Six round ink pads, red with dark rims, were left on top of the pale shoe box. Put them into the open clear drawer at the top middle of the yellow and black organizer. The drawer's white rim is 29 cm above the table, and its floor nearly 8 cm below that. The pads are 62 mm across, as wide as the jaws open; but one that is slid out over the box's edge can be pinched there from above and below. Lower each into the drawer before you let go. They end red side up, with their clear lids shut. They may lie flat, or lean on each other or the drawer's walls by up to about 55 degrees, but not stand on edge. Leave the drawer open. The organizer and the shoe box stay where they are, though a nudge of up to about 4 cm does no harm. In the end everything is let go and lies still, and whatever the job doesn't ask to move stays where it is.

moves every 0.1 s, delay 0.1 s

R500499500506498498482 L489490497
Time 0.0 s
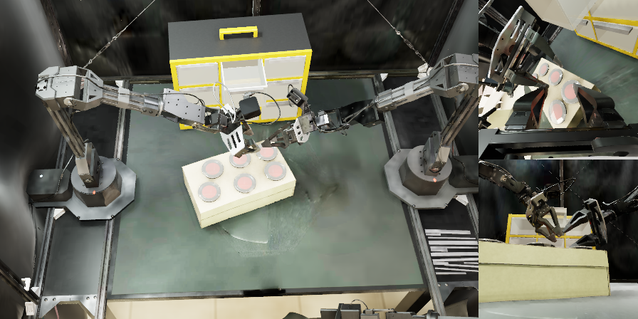C556 R518780454412548502535562570061 L512780453569570520472501596061

R500499500513496496482 L478480494
R499497499510496497490 L482479494
R496492498510496498500 L480477491
R495489500513495498500 L475476487
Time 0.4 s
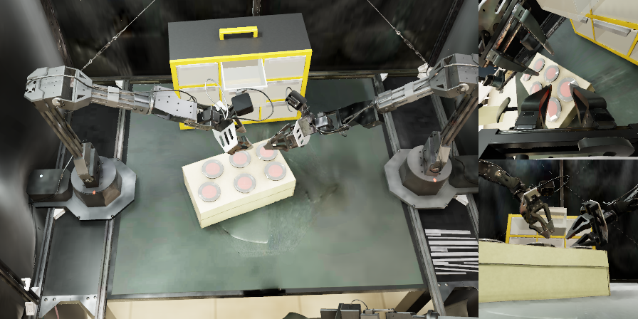C556 R519782454415553504536551578043 L506777453567571521470501595061

R494487499513494498500 L474474486
R494486498512494498500 L472476484
R493486499514493497500 L469477483
R493485498513493498500 L472479483
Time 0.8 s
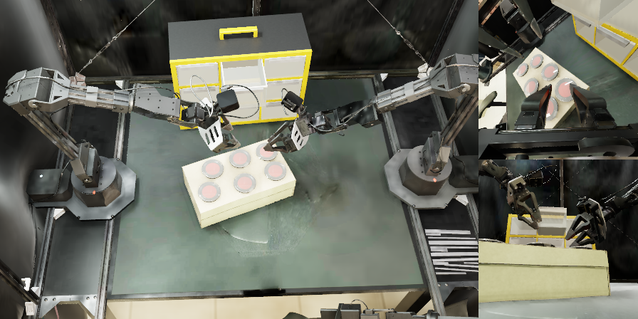C556 R518782453418558506533537587043 L497769449568571520470501595061

R493485498514493498500 L470481483
R493486498514493497500 L468482482
R493486498513493498500 L471483483
R493487497513492497500 L470486483
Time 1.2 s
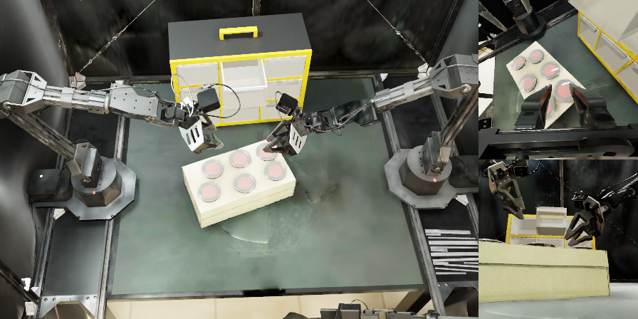C556 R518781452422562508527521594043 L486763443568570520470501596061

R492486497514491497500 L468487482
R491487497511493497500 L470487482
R491489495511492496500 L469489482
R491490496512491495500 L467489483
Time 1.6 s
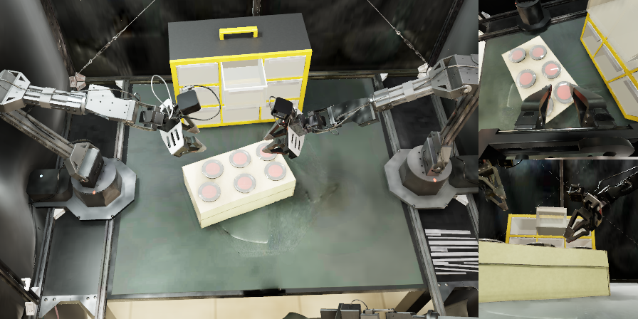C556 R516780451425565510517504599043 L475758438569570520470502596061

R492491496510492496500 L470491483
R492490496510492496500 L470492483
R491491495510491495500 L468493482
R491492495509492495500 L470493483
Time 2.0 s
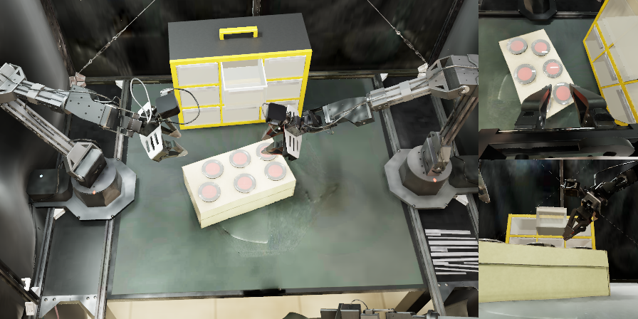C556 R515779450429570511505489599043 L464755431569570519470503595061

R491490495509492496500 L470493483503502501500
R490490494510490495500 L468493483503501500500
R491491494509491495500 L471493483503502500500
R490491493510489494500 L472493483503502500500
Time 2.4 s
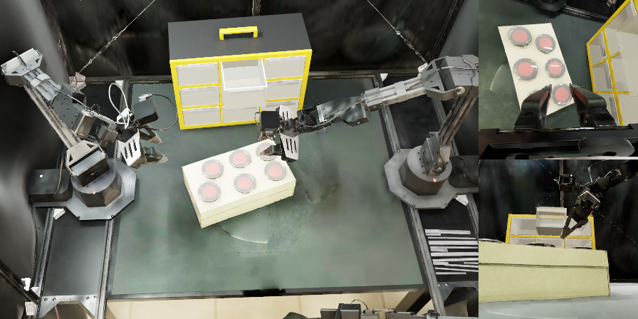C556 R513779448434574512492477597043 L452753425568571519471503596061

R489491492511487493500 L473492484503500499500
R488491492512485492500 L483492488503501499500
R488490492512485492500 L494494493503502499500
R488491492511485492500 L501496499
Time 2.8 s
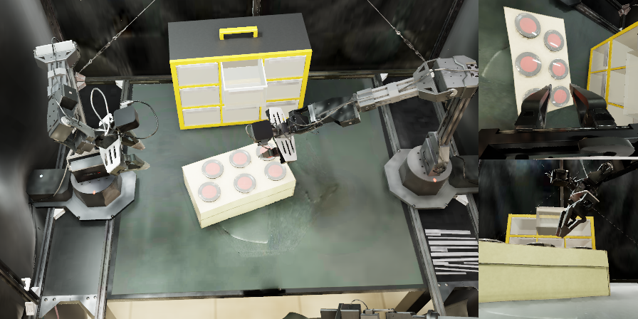C556 R511779445442580513469464588043 L444752420568571518473501596061

R488491491510485491500 L502496499
R488493491509484491500 L502496498
R489493492509484491500 L502495498
R489493492508483491500 L502496498
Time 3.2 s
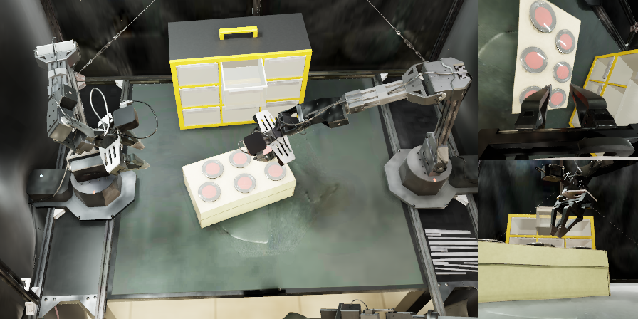C556 R509779443450586512449459576043 L444752420568571518473501596061

R489493491508483491500 L502496498
R489494491507483491500 L503496498
R490494491506483491500 L503496498
R490495492505483491500 L502497498
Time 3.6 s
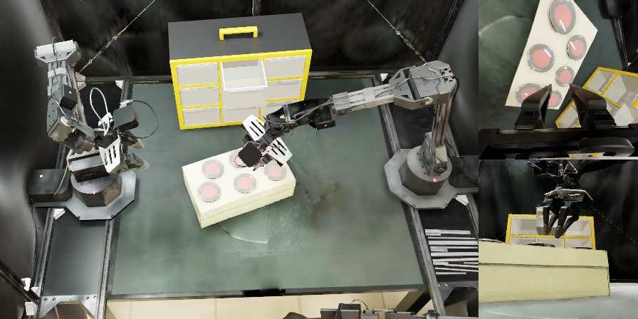C556 R507781440460591511428461558043 L444752420568571519472501596061

R491495492505482491500 L502496497
R491495492504481491500 L502496498
R491496492503481491500 L502496498
R492497493503482491500 L502497498
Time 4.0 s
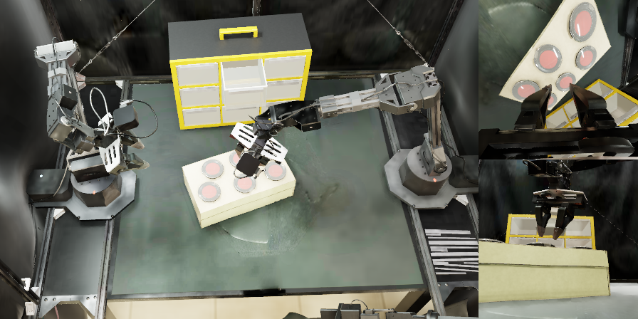C556 R505783438471595509412470536043 L444752421568571519472501596061

R493497493502482491500 L502496498
R493496494501481492500 L503496498
R494497494500480492500 L503497497
R494497495500481492500 L503496498
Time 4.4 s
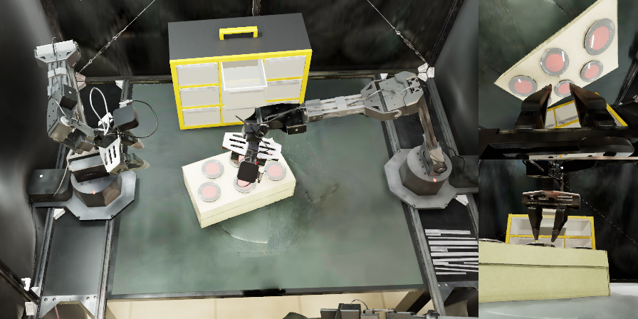C556 R503785436483598506402482512043 L443752421568571519472501596061

R495497498499482492500 L502497498
R496494500499488495500 L502496498
R496494501498488496500 L502497498
R497496501498485494500 L502496498
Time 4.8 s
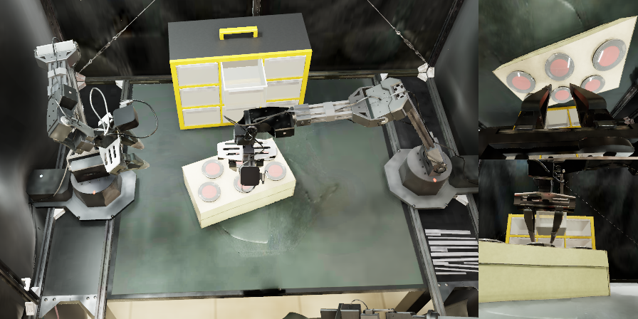C556 R503787434493600503401493490043 L444752420568571519472501596061

R497494501498489497500 L503496498
R497494502498491497500 L502496498
R497493501498490498500 L502497498
R497492502498493499500 L502497498
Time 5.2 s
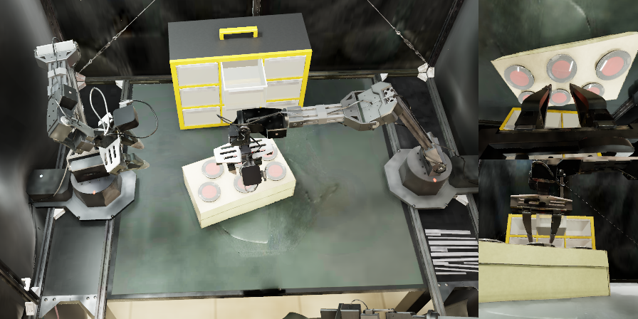C556 R503789434500600501403500475043 L444752421568571519472501596061

R498490503499497500500 L502496498
R498489503 L503497498
R497489502 L503496498
R497489503 L502497498
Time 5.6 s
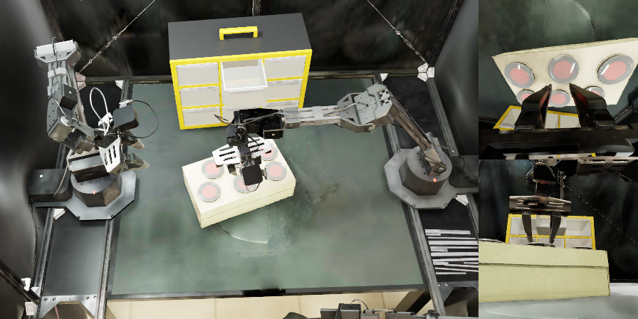C556 R503790434503600500404503471043 L444752421568571519472501596061

R498489502 L502497498
R498488503 L502496498
R498488503499500503500 L502496498
R498489502499500503500 L502497498
R498488502 L502497498
R499489502 L503496498
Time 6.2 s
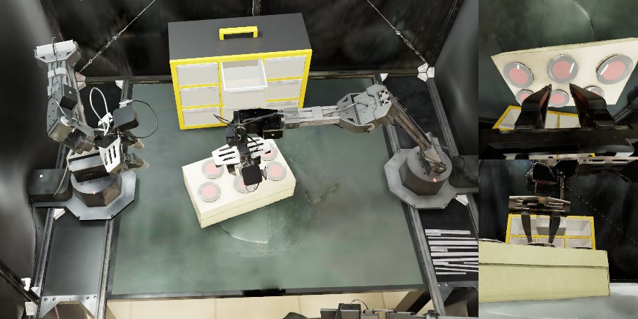C556 R502790434502600500404502470043 L444752421568571519472501596061

R499488503 L503497498
R499488503 L502497498
R500489502 L502496498
R498499504 L502497498
R496509506 L502496498
R497506502 L502497498
R501501498 L502497498
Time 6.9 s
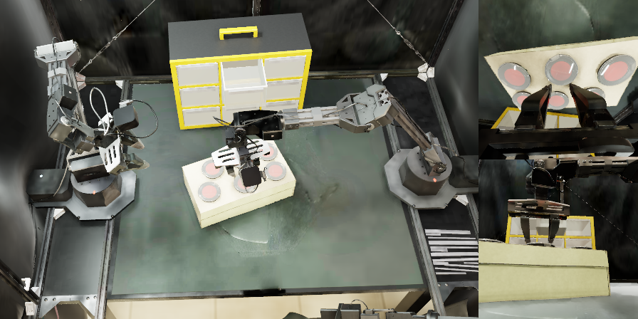C556 R501792434500600500404500470042 L444752420568571519472501596061

R506499489 L503496498
R509499479 L502496498
R511498475 L502497498
R511498470 L503496498
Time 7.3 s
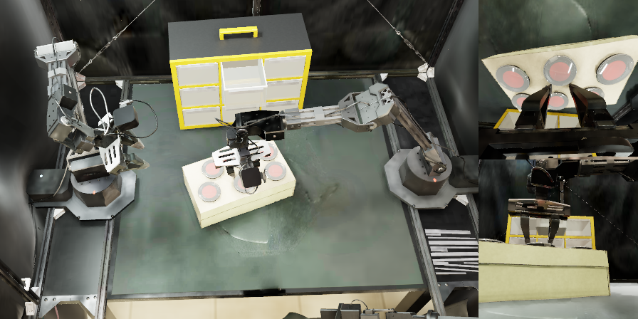C556 R502792433499600501404499473042 L444752421568571519472501596061

R510499472499497499500 L503496498
R508498475499497499500 L502496498
R506493482 L502497498
R505486486 L502496498
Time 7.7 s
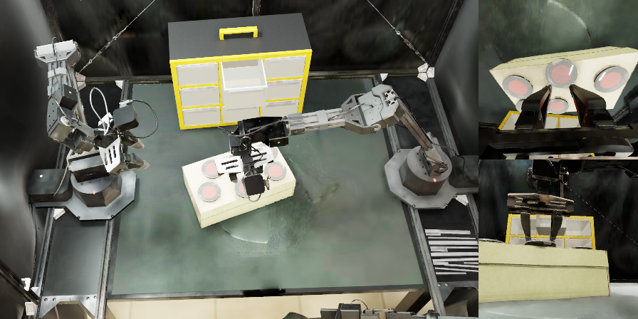C556 R504792428500600501404500472043 L444752420568571519472501596061

R504477488499501507500 L502497498
R501469492501505515500 L502496498
R501467493502508521500 L503496498
R503466492502508524500 L503496498
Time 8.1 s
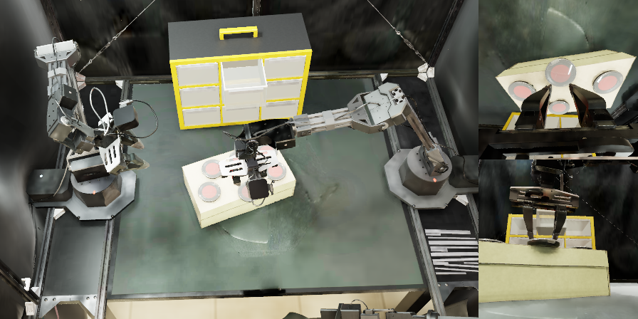C556 R505790425493600503403494475043 L444752421568571519472501596061

R504472490502508524500 L502496498
R505476490502508524500 L502497498
R507480489503508523500 L502496498
R507483488503507524500 L502496498
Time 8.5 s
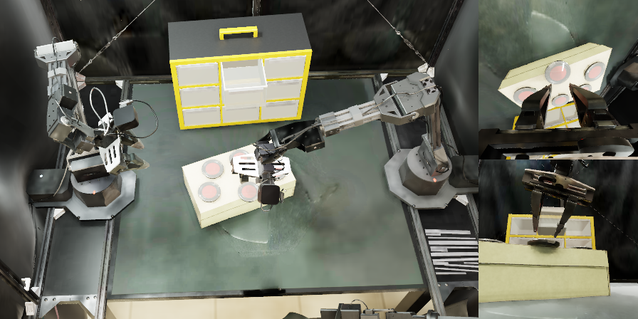C556 R507785422468594509406470486043 L444752420568571519472501596061

R508485488503507523500 L502496498
R508487488503507523500 L503496498
R508488488503506523500 L503497497
R507489488503506523500 L502497498
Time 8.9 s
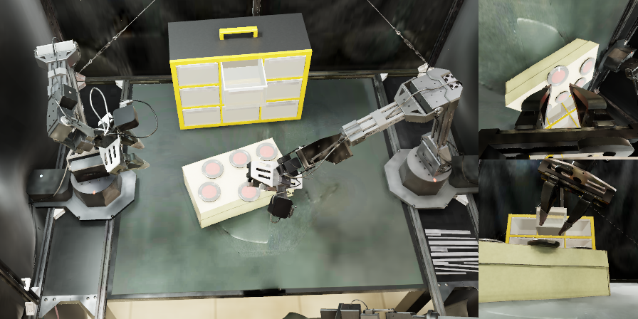C556 R510784418447583517416447494043 L444752420568571519472501596061

R507491488504506523500 L502497498
R507492489505506523500 L502497498
R507493489505505523500 L502497498
R507494490505506523500 L502497498
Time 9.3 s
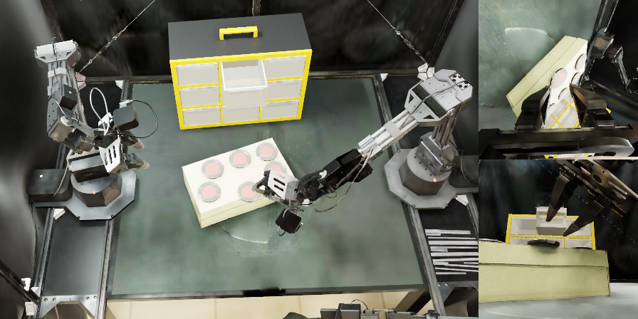C556 R513784414429565527432426501043 L444752420568571519472501596061

R506499492505506522500 L503496498
R506502492506506521500 L503497497
R505504494506507521500 L502497498
R504504495506508522500 L502496498
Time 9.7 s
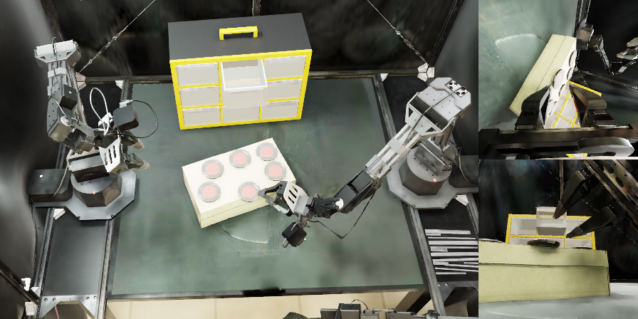C556 R515786411418544536454411503043 L444752420568571519472501596061

R501504497505508522500 L502496498
R498503499505508522500 L502496498
R492500504504507521500 L503497497
R486495506503507519500 L502496498
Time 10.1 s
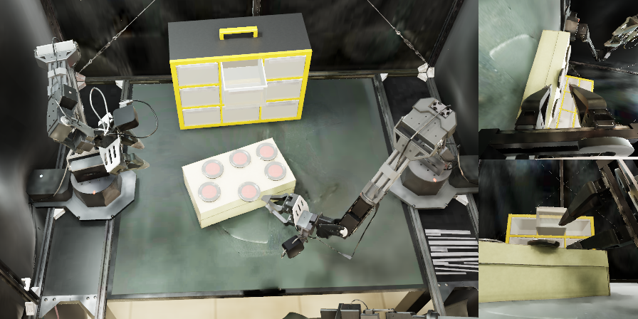C556 R516790411414518547480402500043 L444752421568571519472501596061

R486492506502505515500 L502496498
R487491506500504511500 L502497498
R488490508500503509500 L503496498
R489490507499503508500 L503496497
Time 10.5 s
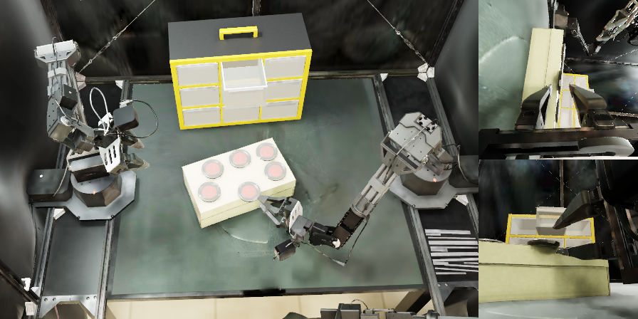C556 R513791412414507551490400498043 L443752421568571519472501596061

R489491507499502508500 L502497498
R489490506499502508500 L502497498
R490490506500502508500 L502496498
R491489506499502507500 L502496498
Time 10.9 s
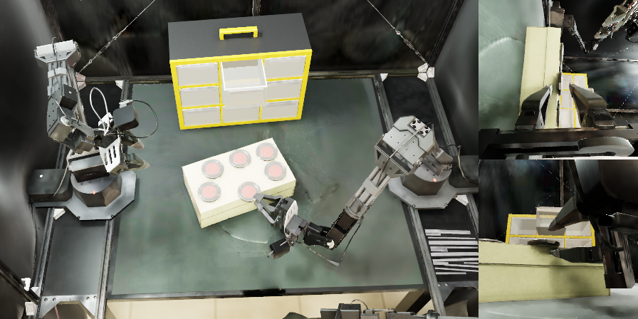C556 R510791413415502552496400498043 L444752420568571519472501596061

R493490504499502505500 L502497498
R495490504499502504500 L502496498
R497490502499501504500 L502496498
R497490501499501504500 L503496498
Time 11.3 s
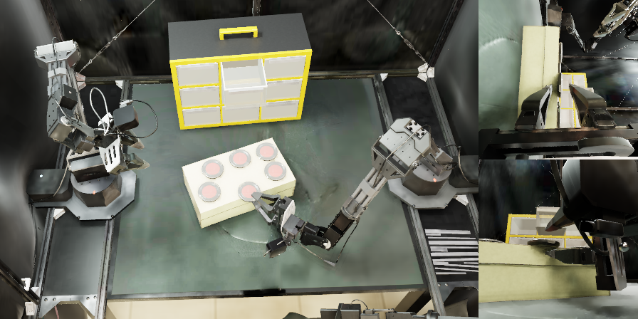C556 R508791414415500553498400497043 L443752421568571519472501596061

R497490502499501504500 L503496498
R497489502498501504500 L502497498
R497490502498501503500 L502497498
R497490502498500503500 L502497498
R497490501498500503500 L503496497
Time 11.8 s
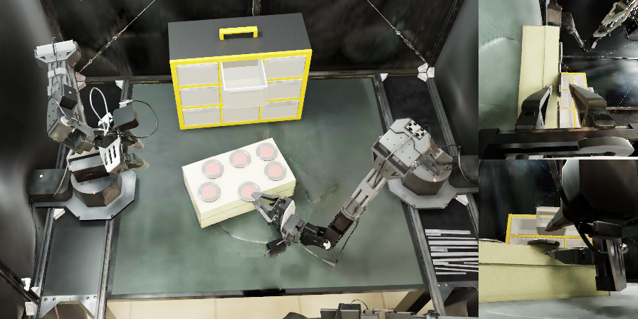C556 R508791414415500553498400497043 L444752420568571519472501596061

R497489502499501504500 L503496498
R498489502499501504500 L502497498
R498489502499501504500 L502496498
R497489502498501504500 L502496498
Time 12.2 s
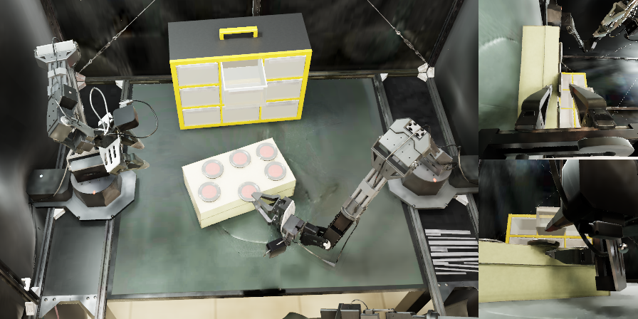C556 R508791414415500553498400497043 L444752420568571519472501596061

R497490501498500503500 L503496498
R497490502498501503500 L502497498
R497490502498501503500 L502496498
R498488501498501504500 L502496497
R497489502499501504500 L503496498
R498487502499501504460 L503496498
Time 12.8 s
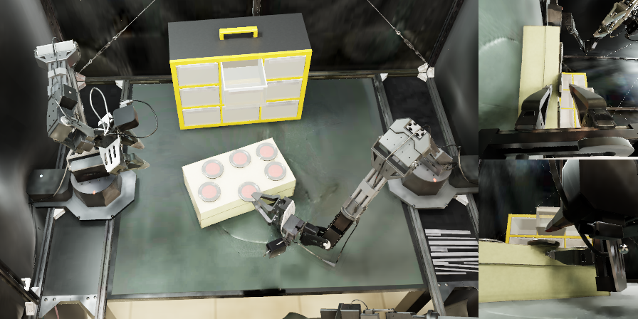C556 R508791414415500553498400497043 L444752421568571519472501596061

R499487505499501504460 L502496498
R499488504499500504473 L502496498
R499488504498501504490 L502496498
R499488504498501503490 L502496498
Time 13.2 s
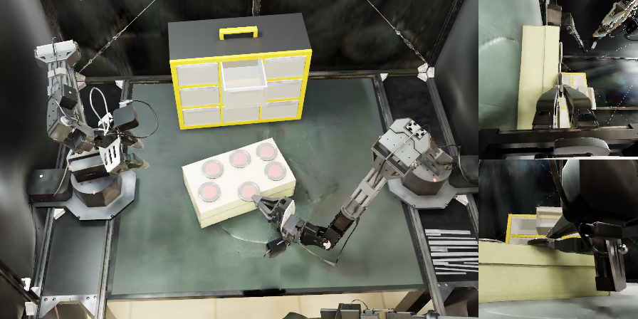C556 R508791414415500553498400497011 L444752420568571519472501596061

R499488503498501503490 L503496498
R500474502498500503490 L503496498
R501461500 L502496498
R500444511497498497490 L502496498
R498435524496496493490 L503496498
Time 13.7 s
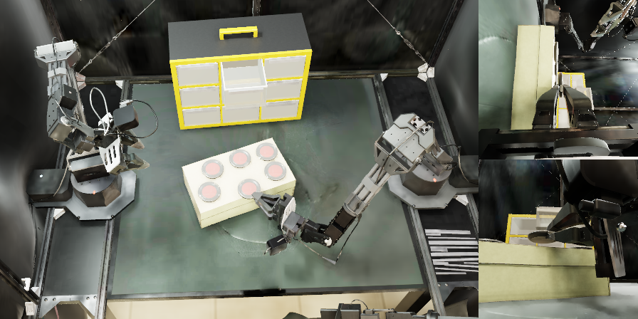C556 R509786414415502553496400497011 L444752421568571519472501596061

R495434538495495489490 L502496498
R493437549495494487490 L502496498
R494440551494493485490 L502496498
R495441549493493485490 L502497498
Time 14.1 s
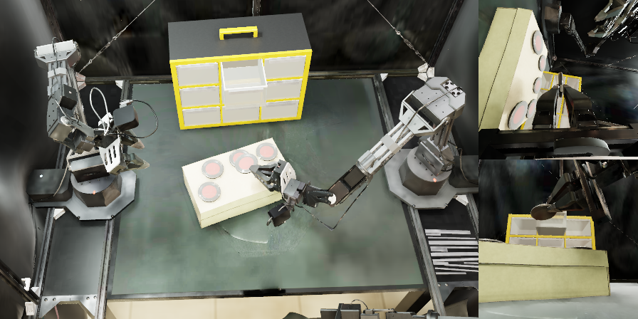C556 R506765428414523545474404498011 L444752421568571519472501596061

R495439544493493486490 L503496498
R494434540492494488490 L502497498
R494431538492494489490 L503496498
R495430538491494490490 L502496498
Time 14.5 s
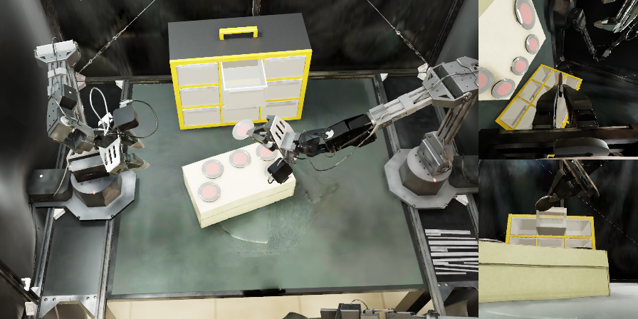C556 R505751441418543537453412497011 L444752421568571519472501596061

R496436544491495490490 L502497498
R497441549490496490490 L502497498
R497458548491497492490 L503496498
R497476543493498494490 L503496498
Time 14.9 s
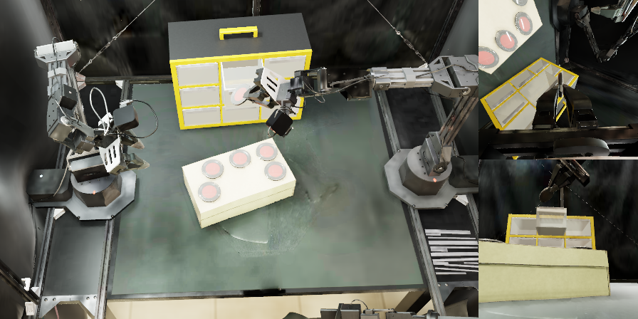C556 R503733459425561527436423497011 L444752421568571519472501596061

R496486536495498495490 L502497498
R497487529496499497490 L502496498
R498489524497499498490 L502497498
R498491520498499499490 L502497498
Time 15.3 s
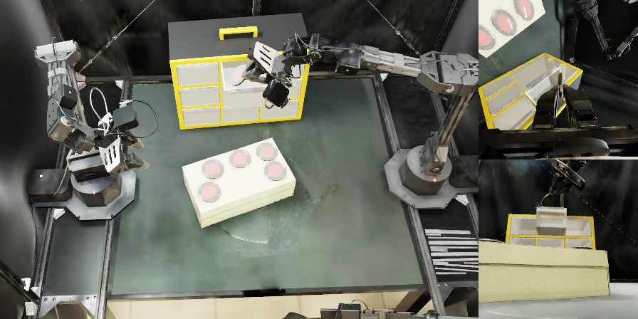C556 R502732469430568522430428499011 L444752420568571519472501596061

R499490518498500500490 L502497498
R499491515 L503497497
R499490513499500501490 L502497498
R499489511 L502496498
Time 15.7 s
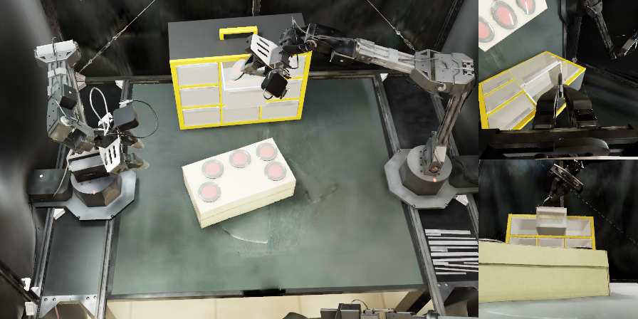C556 R502732474432570520428430499011 L444752420568571519472501596061

R499490510499500501490 L502497498
R500490511 L502496498
R500489512500501501490 L502497498
R500490509 L503496498
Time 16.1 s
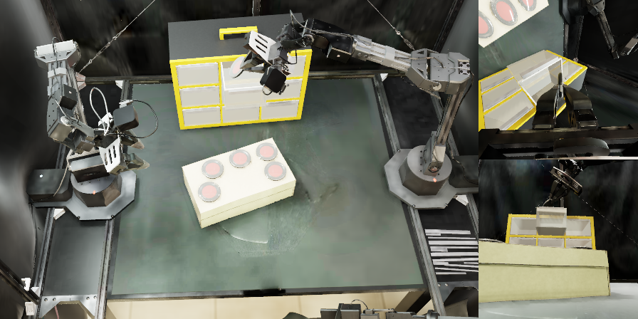C556 R501733477433572519427432499011 L444752420568571519472501596061

R500490505 L502497498
R500489503 L502497498
R500489503 L502497498
R500489503 L502497498
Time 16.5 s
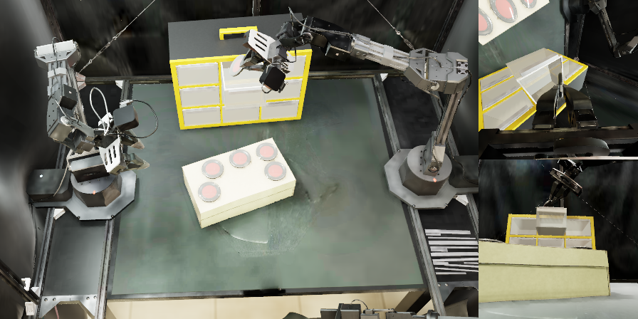C556 R501732478433572519427432499011 L444752420568571519472501596061

R501491502 L502497498
R500492501 L502497498
R501492502 L503496498
R501492502 L502497498
R501493501 L502497497
R500492502 L502497498
R501493502 L502496498
R501493502 L503497497
R501494502 L502496498
R501494502 L502496498
R500493501 L502496498
R500500501500500499490 L502497498
R500507501500500496490 L502497498
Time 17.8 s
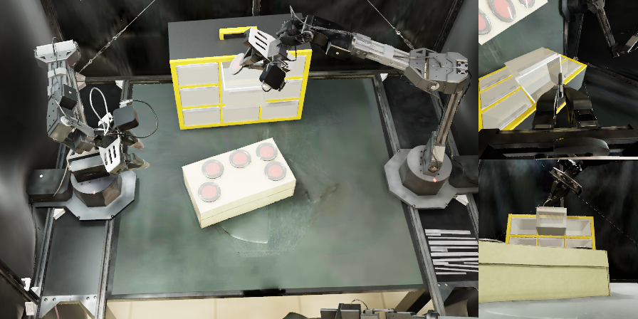C556 R501732478433572519427432499011 L444752421568571519472501596061

R499516502500500492490 L502497498
R498519503500501491490 L503496498
R496521505499500491490 L503497498
R495520506499500491490 L503497497
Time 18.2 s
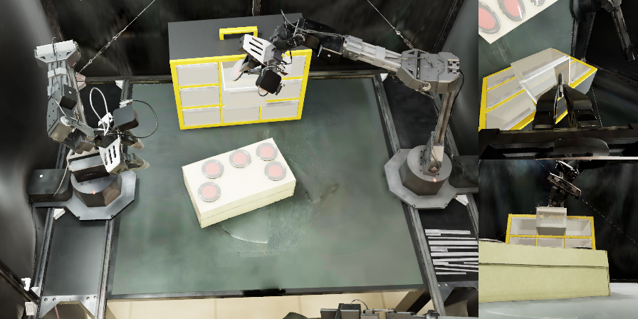C556 R501740479442580519419441500011 L444752420568571519472501596061

R495518510500500493490 L502497498
R495514512501500495490 L502497498
R496507513501501497490 L502497498
R496504512 L502497498
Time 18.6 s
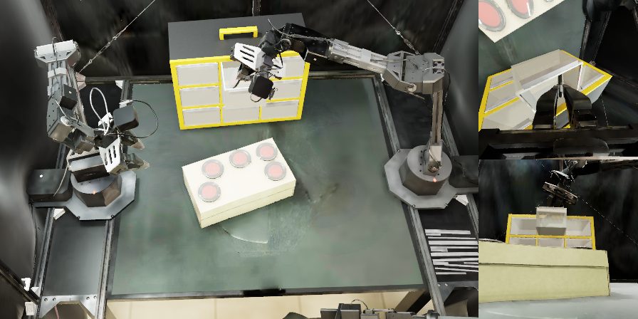C556 R499748481449584518414448499011 L444752420568571518472502596061

R496501512 L502497498
R496498510 L502496498
R496498509 L502496498
R497495506 L502497498
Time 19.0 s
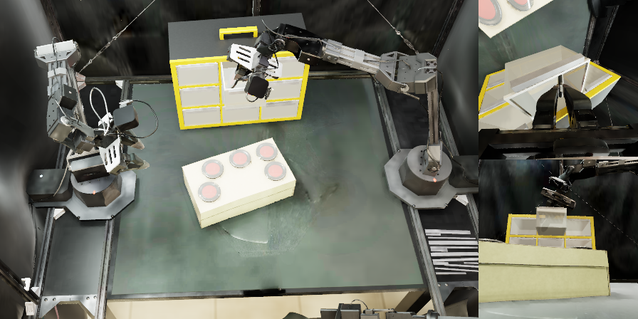C556 R497751484451585519413450500011 L444752420568571519472501596061

R498494507 L502496498
R498493507 L503496498
R499493510 L502496498
R499492509 L502496498
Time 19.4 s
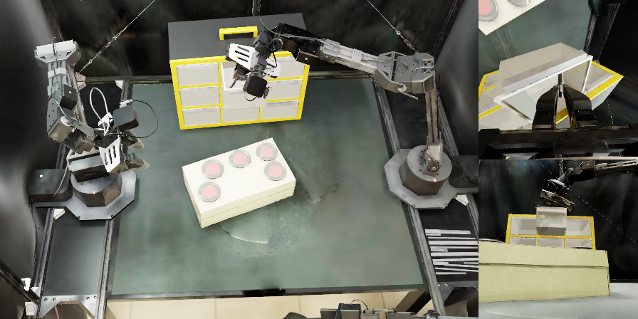C556 R497752486451585519413450499011 L444752420568571519472501596061

R500492506 L502497498
R500492502 L503496498
R500491502 L502497498
R500491502 L503496498
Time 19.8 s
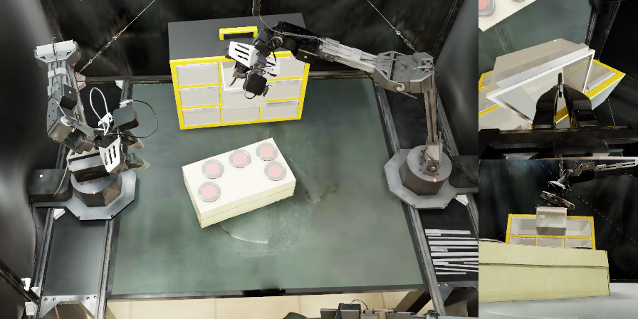C556 R496752488451585519413450500011 L444752421568571519472501596061

R500491501 L502497498
R500492501 L502497498
R501493502 L503496497
R500493502 L503497497
R500492501 L502496498
R500491501 L502497498
R500492501 L502497498
R501492502 L502497498
R501492502 L502496498
R500492501 L503497497
R500491501 L502497498
R500492501 L502497498
R501491501 L502496498
R500492501 L502497498
R501492502 L502497498
R501491502 L502496498
R501492501 L503497498
R501491502 L503496498
R500492501 L502497498
R500492501500500501514 L502496498
R500492501501500501514 L502496498
R501492502501500501511 L502497498
R501492501 L502497498
R501492502 L502497498
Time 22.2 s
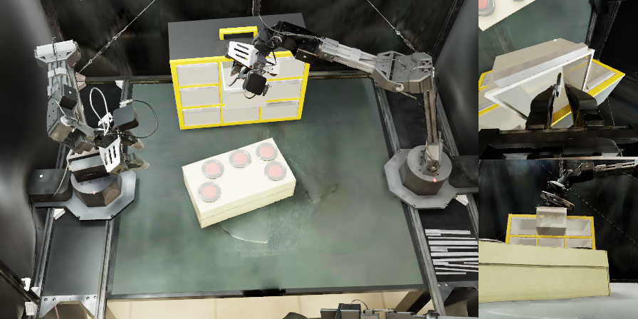C556 R496752488451585519413451500024 L444752420568571519472501596061

R501492503 L502497498
R501492502 L503496498
R504485499 L503497497
R508477498 L502496498
R515462492500500501500 L502497498
R520451486500499500500 L502497498
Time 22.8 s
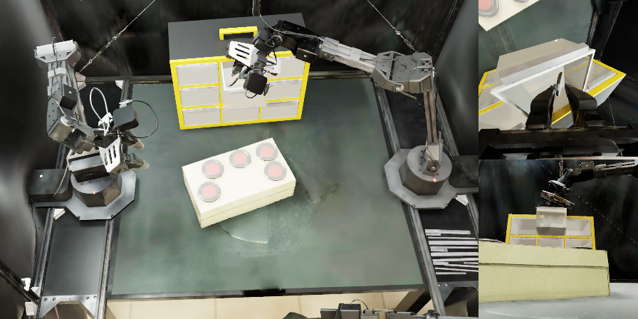C556 R498751487453586518412452500024 L444752420568571519472501596061

R522449475500496499500 L502497498
R521457467500494497500 L502496499
R519464462500493495500 L502497498
R515472472500495497500 L502497498
